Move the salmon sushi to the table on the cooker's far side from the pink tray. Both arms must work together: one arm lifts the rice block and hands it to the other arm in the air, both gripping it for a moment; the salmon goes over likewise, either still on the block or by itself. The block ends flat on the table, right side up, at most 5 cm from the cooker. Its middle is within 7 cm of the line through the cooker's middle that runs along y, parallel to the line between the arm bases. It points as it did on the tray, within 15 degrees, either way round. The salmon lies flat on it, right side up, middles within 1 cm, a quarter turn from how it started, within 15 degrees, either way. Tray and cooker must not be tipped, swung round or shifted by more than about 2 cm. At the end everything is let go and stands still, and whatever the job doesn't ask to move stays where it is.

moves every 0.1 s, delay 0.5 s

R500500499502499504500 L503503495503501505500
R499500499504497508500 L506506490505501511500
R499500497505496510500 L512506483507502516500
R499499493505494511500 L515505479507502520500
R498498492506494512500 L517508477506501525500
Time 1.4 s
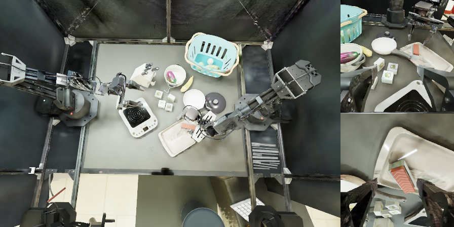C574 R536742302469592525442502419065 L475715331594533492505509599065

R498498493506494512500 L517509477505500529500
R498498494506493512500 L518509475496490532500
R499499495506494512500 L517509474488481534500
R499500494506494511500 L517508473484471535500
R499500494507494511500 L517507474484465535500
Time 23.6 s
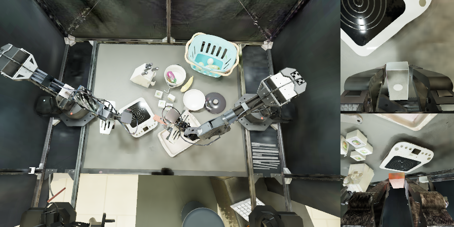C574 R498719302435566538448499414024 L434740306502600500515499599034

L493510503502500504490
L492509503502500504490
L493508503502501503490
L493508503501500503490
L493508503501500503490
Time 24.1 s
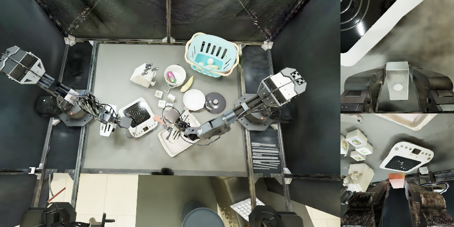C574 R498719302435566539448499414024 L433751306502600501516499599034

L493508503501500504490
L493507503502500503490
L493507503502500503490
L493507503502501503490
L493507503502500503490
L493507503502500503490
L493507503502500504490
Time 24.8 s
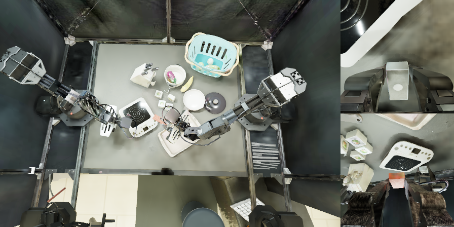C574 R497719302435566538448499414024 L432751306502600500517499599034

L493507503501500504490
L493507503501500503490
L494507502501501503490
L494507503502500503490
L494507503502500503490
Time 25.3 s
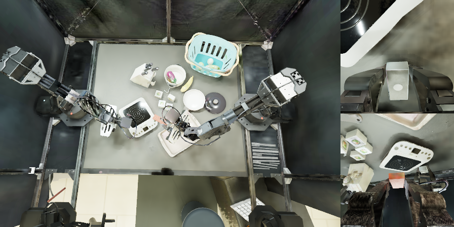C574 R497719302435566538448499414024 L432751306502600501516499599034

L494507503502500503490
L494507503502500503490
L493507503501500503490
L493507503501500503490
L493507503501500503490
L493507503502501503490
L494510503502501503490
L494514503502501503490
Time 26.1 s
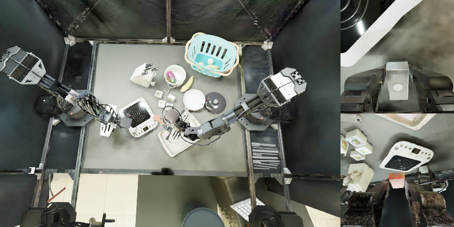C574 R497719302435566538448499414024 L432751306502600501516499599034

L493514503502500504490
L492513503502500504490
L493511503501500504490
L492511504501500504490
L492509504502500503490
L492509504502500504490
L491510504502500504490
L492509504502500504490
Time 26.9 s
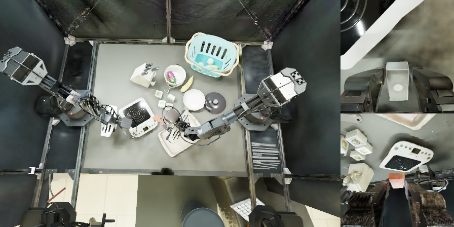C574 R497719302435566538448499414024 L433752306502600501517499599034

L491509504502500504490
L492509504502500504490
L492509504502500504490
L491509504502500504490
L491509504502500504490
L491509504502500504490
L492509504502500504490
L492509504502500504490
L491509504502500504490
L491509504502500504490
L491509504502500504490
L491509504502500504490
L491509504502500504490
L491509504502500504490
L491509504502500504490
L491509504502500504490
L493508504502500503490
L493507504502500503490
L492507504501500504490
L493507504501500503490
L492507503502500503517
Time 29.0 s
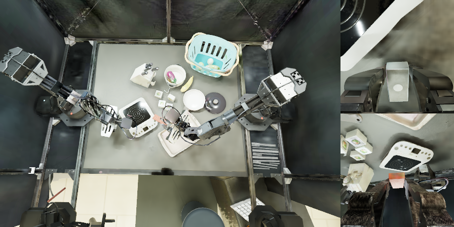C574 R497719302435566538448499414024 L433753305502600500517499599034

L492507504502500503517
L493506503501500503513
L495505502
L495505502
L495505502
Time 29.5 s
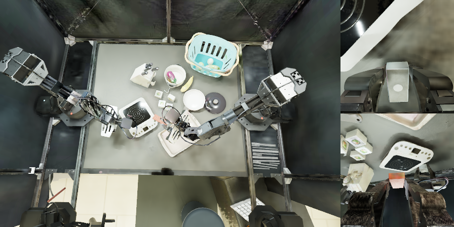C574 R497719302435566538448499414024 L432753306502600501517499599037

L495505502
L495494502
L495482502
L501464502
L511451501
L517458501500484500500
L519471503500467500500
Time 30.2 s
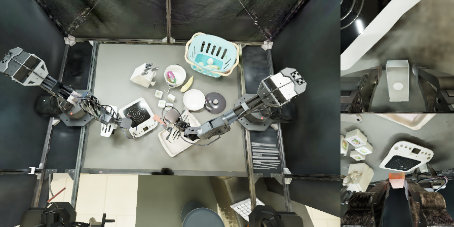C574 R497719302435566538448499414024 L431753306500600501517499599050

L524481504500456499500
L528485505500454499500
L530488505500454500500
L532489506501454500500
L532490506501453500500
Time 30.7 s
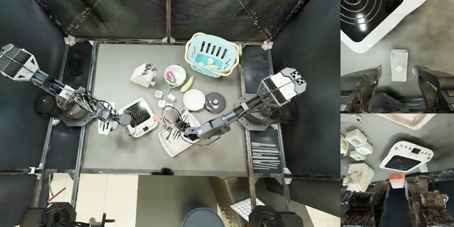C574 R497719302435566538448499414024 L433738307498600502500498600050

L533490506500453500500
L533490506500454500500
L533490506500454499500
L532489506501454499500
L532488506501453500500
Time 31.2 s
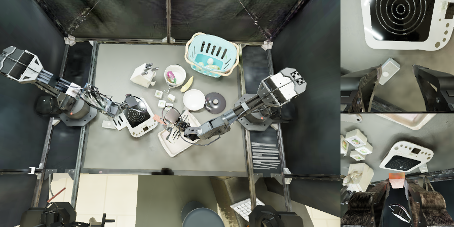C574 R497719302435566538448499414024 L444733308497600501432497573050

L533487507500453500500
L533487508500454500500
L533487507500454499500
L532487507500454499500
L531487506500454500500
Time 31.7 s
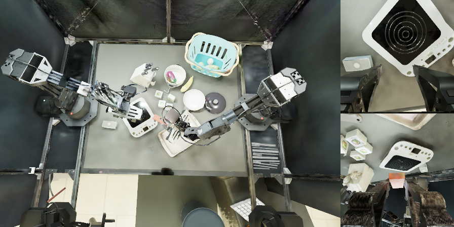C574 R497719302435566538448499414024 L457729309497600499400497508050

L531487505500454500500
L529489503500462500500
L527491500500470500500
L529493495500484500500
L533494492500493499500
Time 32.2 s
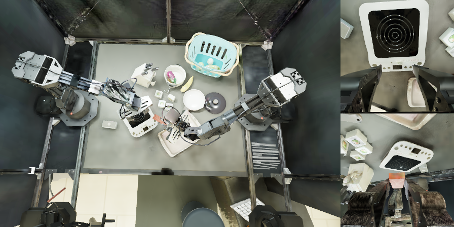C574 R497719302435566538448499414024 L470725311498600498421497439050

L531495489
L527496488
L516497490
L508496493
L504495496
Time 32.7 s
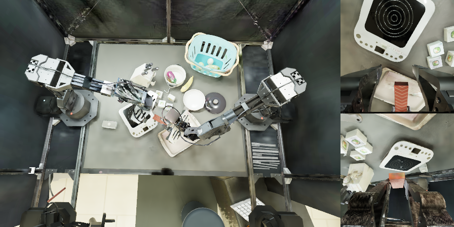C574 R497719302435566538448499414024 L483722310498600498451498413050

L503495498
L502496498
L502496498
L502496498
L502496498
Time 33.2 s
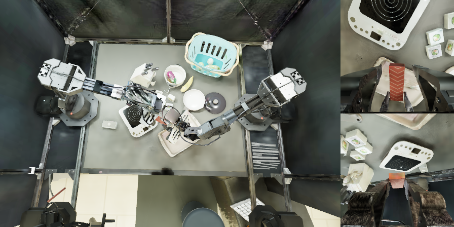C574 R497719302435566538448499414024 L489722307498600498451498413050

L502496498
L502496498
L502496498
L501498498
hold
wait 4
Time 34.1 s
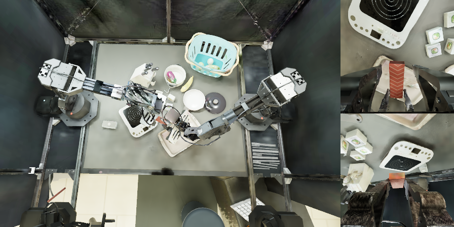C574 R497719302435566538448499414024 L489721307499600498452498413050

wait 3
L499500500500500500462
L499500500500500500462
L499500500500500500475
L500500501500500500489
L500500501500500500489
L500500501500500500489
hold
hold
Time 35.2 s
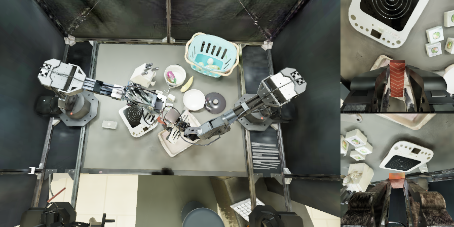C574 R497719302435566538448499414024 L490721306499600498452498413024

hold
hold
hold
hold
R500500500500500500520
R500501500500500500520
R500500500500500500514
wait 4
R506494496 L490500504
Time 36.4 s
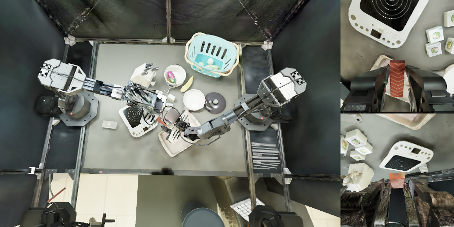C574 R497719302435566538448499414042 L490721306499600498452498413024

R513487493 L480501509
R522477486 L462504511500511500490
R530473479 L450508512500522500490
R529478481 L441513509501531500490
R524483485 L436517506501536501490
R514492493 L434520504501539501490
R508499496 L433521501500540501490
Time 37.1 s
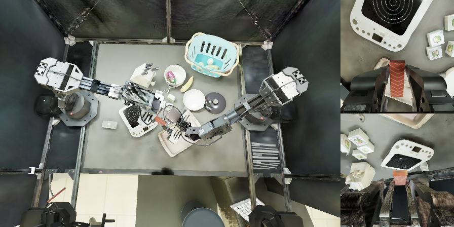C574 R500715301435565539447499415042 L484722308499600498447498415024

R504502498 L433521501500540501490
R503502498 L433522501501540501490
R503502498 L436524501501539501490
R503502498 L438525502501539502490
R502502498 L454530502501528502490
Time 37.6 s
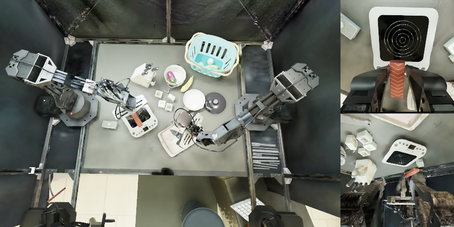C574 R508707295435565539448498415042 L457728311499600498410498456024

R502502499 L468535502501516502490
R501502500 L482535502501507502490
R501502500 L489532502501504502490
L493523502502502503490
L493514502502501503490
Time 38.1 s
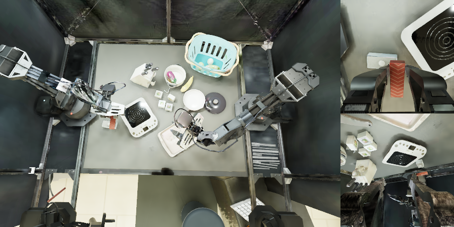C574 R508707295435565539448499415042 L432736312499600498401500513024

L493508502502501503490
L493507503501500503490
L494507503501500503490
L494506503501500503490
L494506503502501503490
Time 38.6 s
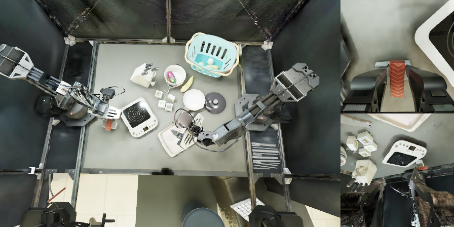C574 R508708295435565539448499415042 L429745312500600498402501519024

L494506503502500503490
L494506503502501503490
L494506503501501503490
L494506503501501503490
L494506503501500503490
L494506503502500503490
L494506503502500503490
L494506503501500503490
L494506503501500503490
L494506503501500503490
L494506503502500503490
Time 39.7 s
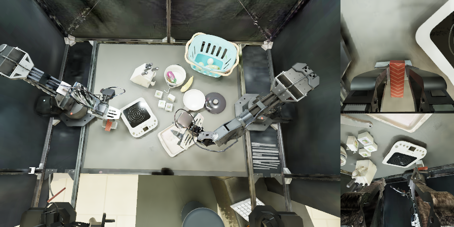C574 R509708295435566539448499414042 L429745311500600498402501519024

L494506503502500503490
L494506503501501503490
L494506503501501503490
L494506503501500503490
L494506503502500503490
L494506503502500503490
L494506503501500503490
L494506503501500503490
L494506503501500503490
L492509504502500503490
L490511506502500503490
